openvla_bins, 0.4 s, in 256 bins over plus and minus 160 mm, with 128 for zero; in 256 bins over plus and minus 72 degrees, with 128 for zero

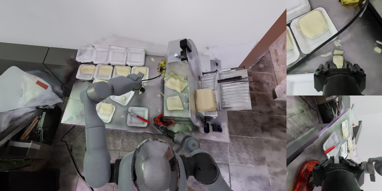R 80 202 1200, -68 -30 67, -39 -63 -67, 15. L -20 -43 1424, 15 16 98, 85 49 -21, 46. Camera 1306, -1 -39 -92

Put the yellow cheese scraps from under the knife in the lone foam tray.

128 128 128 128 128 128 41 128 127 127 128 128 128 73
